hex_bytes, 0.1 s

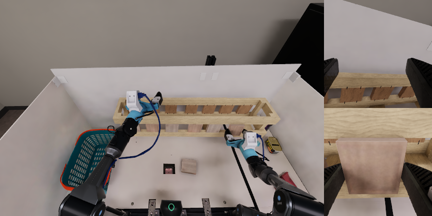R 420 692 441, 2 25 97, 100 -1 -2, 77. L -73 471 517, 29 10 95, 93 -27 -25, 94. Camera 1009, -1 74 67, 100 2 0

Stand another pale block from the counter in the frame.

8018028168008008009CC800800800800800800000
